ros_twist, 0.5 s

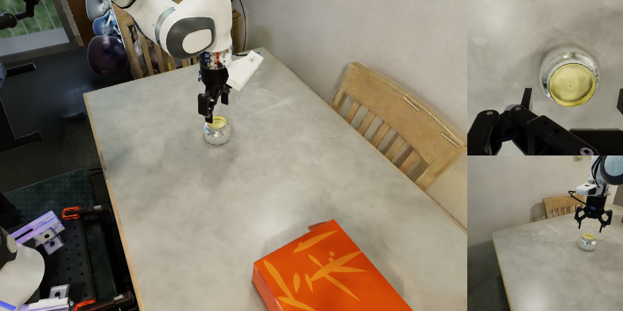R 574 218 95, 0 0 -100, -81 -59 0, 87. Camera 310 -411 673, 30 59 -75, 89 -45 0

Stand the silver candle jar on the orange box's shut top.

twist: {linear: {x: -0.001, y: -0.001, z: 0.000}, angular: {x: 0.00, y: 0.00, z: 0.00}}
gripper: {position: 0.088}
